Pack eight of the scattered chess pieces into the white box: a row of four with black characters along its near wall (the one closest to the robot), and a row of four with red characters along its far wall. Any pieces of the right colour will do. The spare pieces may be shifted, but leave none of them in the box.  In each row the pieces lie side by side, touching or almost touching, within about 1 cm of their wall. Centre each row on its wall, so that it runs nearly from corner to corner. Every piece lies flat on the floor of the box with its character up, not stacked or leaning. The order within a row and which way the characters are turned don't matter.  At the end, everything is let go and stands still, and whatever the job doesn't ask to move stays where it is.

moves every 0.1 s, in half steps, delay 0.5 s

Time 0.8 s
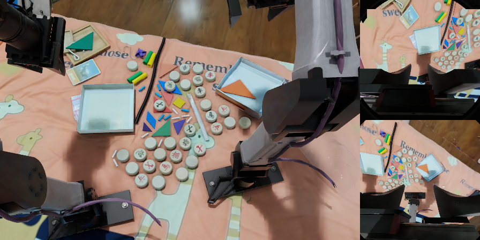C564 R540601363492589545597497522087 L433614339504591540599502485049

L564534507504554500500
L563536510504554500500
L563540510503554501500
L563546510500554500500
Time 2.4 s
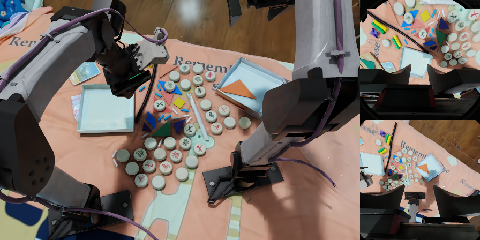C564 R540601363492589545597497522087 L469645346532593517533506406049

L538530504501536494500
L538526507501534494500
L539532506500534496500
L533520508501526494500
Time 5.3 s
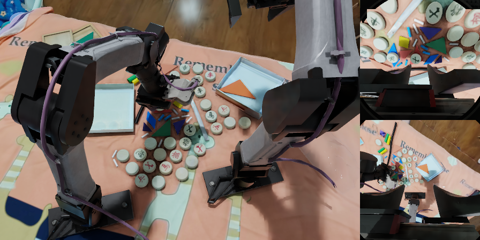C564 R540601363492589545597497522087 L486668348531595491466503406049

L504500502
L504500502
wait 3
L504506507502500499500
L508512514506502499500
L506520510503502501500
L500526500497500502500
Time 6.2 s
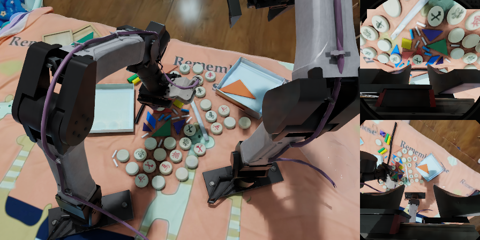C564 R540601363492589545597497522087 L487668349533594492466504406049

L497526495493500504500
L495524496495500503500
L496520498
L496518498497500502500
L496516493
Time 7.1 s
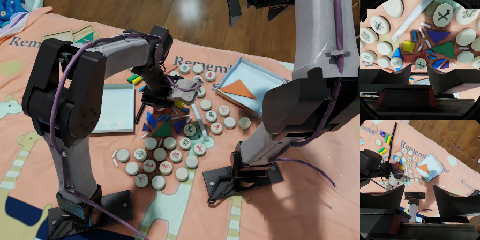C564 R540601363492589545597497522087 L489673351533594492465505407049

L495506496
L495506496
L494506494
L496506493
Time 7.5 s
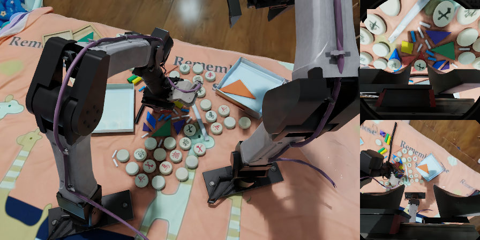C564 R540601363492589545597497522087 L489676351532594490465503406049

L496506493
L494506494
L496506493
L496506493
L496506493
L494506494
L496504493
L496504493
L494504494
L494504494497498502460
L496504493497498502460
L494504494497498502465
L494504494497498502465
L494504494497498502465
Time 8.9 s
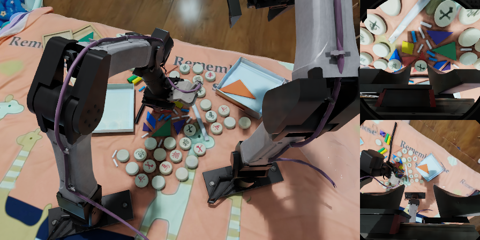C564 R540601363492589545597497522087 L489676351533594491465503407049

L496488498501498502490
L497470499506498499490
L498450501510498496490
L498432501514498496490
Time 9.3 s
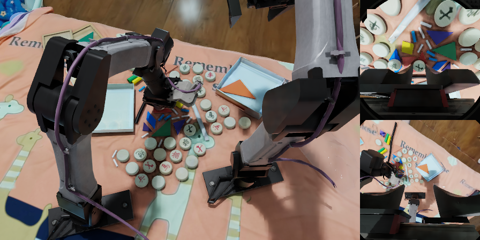C564 R540601363492589545597497522087 L489676351533594491465503407036

L478424490505488497490
L458426482494476501490
L442444475486468504490
L432456481485462502490
L425464478485460502490
L427470475485460502490
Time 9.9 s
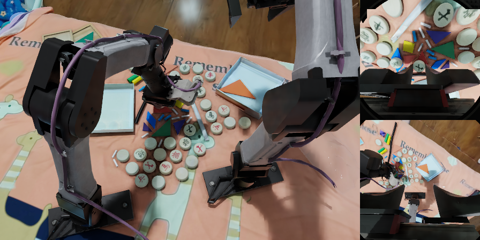C564 R540601363492589545597497522087 L489672351533594492465505407036

L450474480492470503490
L454484475489474502490
L453490466486474504490
L447494465486474504490
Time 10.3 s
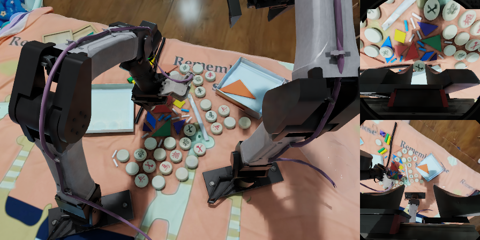C564 R540601363492589545597497522087 L480667345531594486477493403036

L460492471490480504490
L467496474492482503490
L471498476492484503490
L471500476492482503490
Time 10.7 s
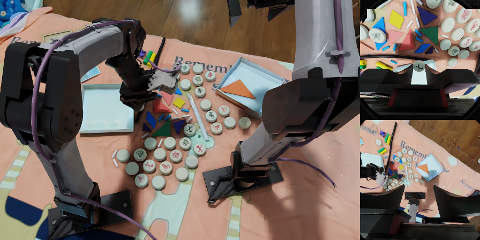C564 R540601363492589545597497522087 L472665344532593484491486401036

L473500476492484503490
L475502475490484504490
L475504475490486504490
L474506474489486502490
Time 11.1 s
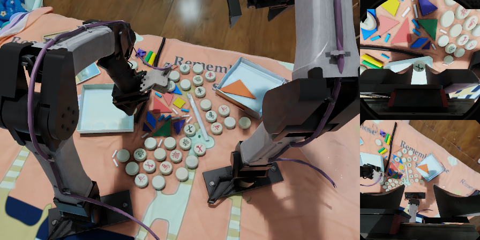C564 R540601363492589545597497522087 L467666341532593481500480402036

L477508474489488502490
L481506477492490503490
L486504478492492503490
L488504477492492503490
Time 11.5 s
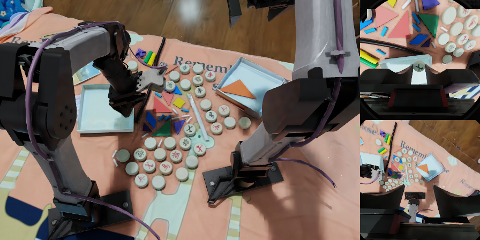C564 R540601363492589545597497522087 L465667341532593481506478403036

L487502480494494501490
L487502480494494501490
L487502480494494501490
L487502480494494501490
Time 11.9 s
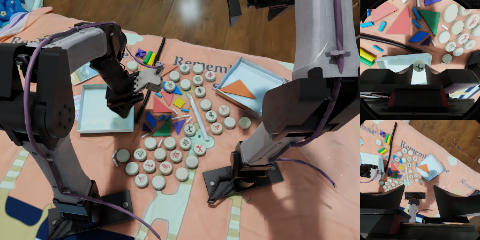C564 R540601363492589545597497522087 L463667340532593481509477403036

L487502480494494501490
L487502480494494501490
L492500486496494500490
L496496493
L498494497
L499494498
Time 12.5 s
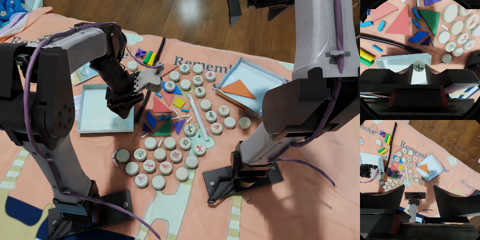C564 R540601363492589545597497522087 L463668339532593480509476403036

L499494498
L499494498
L499494498
L499494498
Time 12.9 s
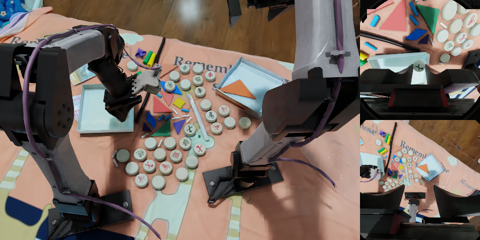C564 R540601363492589545597497522087 L462668338532592478511474404036

L500496500
L500496500
L502496499
L501494502
L501494502
L506506501500502500490
L508516502498504501490
L510522501496504500490
L510526496493504500490
L509530492489504502490
L511530491489506502490
L514528492489506502490
L514526489489506502490
L512524493491506501490
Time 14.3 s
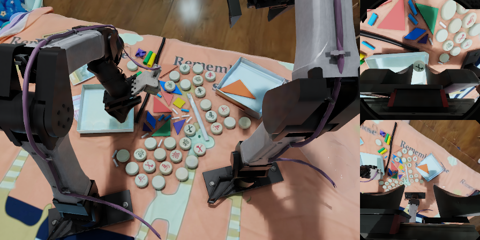C564 R540601363492589545597497522087 L461669337532592477512472405036

L508522495494504501490
L508520497496504500490
L508520497496504500490
L508520497496504500490
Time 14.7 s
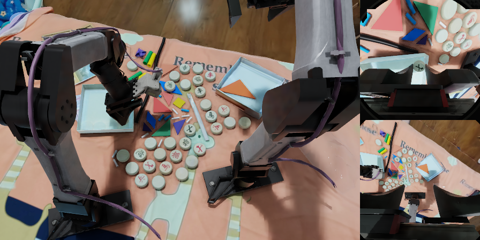C564 R540601363492589545597497522087 L462671336532591474511469406036

L508520497496504500490
L508518497496504500490
L508518497
L506514499
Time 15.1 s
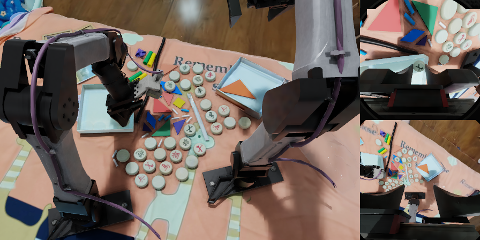C564 R540601363492589545597497522087 L462672335532591472511467406036

L507510500
L507510500
L507510500
L506510501
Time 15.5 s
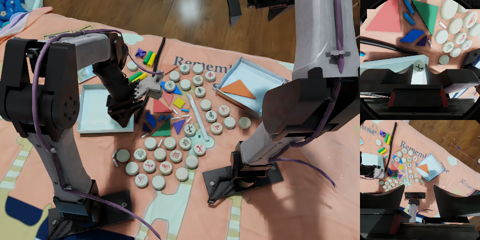C564 R540601363492589545597497522087 L462673335531590471511466407036

L506510501
L504508500
L506504501
L503504501
L503504501
L503504501
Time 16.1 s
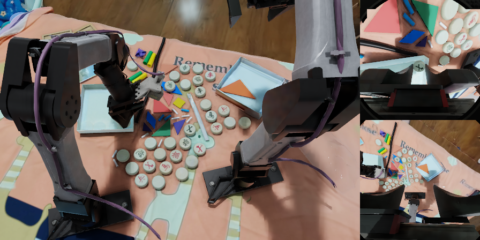C564 R540601363492589545597497522087 L463674335531590470511465407036

L503504501
L503504501
L503504501
L503504501
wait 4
L501500502500502500514
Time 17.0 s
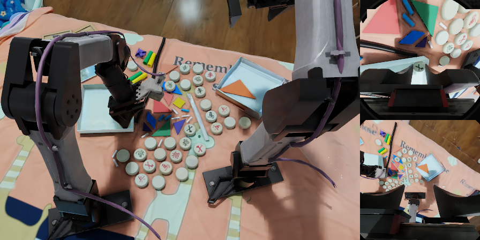C564 R540601363492589545597497522087 L463675335531590469510465407036

hold
hold
L500500500500500500495
L499500498500500500494
L499500498500500500495
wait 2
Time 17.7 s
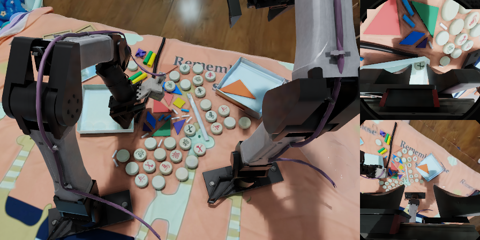C564 R540601363492589545597497522087 L463675335531590470510465407045

hold
L500482504507500500500
L501462513515500498500
L499452517520500497500
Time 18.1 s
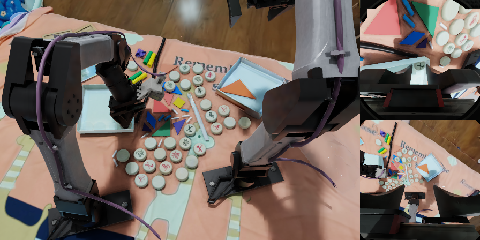C564 R540601363492589545597497522087 L463675335531590470510465407040

L497444518522498498500
L495436518526498496500
L492428517527496497500
L506434487528484496500
L520446457527472497500
L517462459517472497500
L526476451514468496500
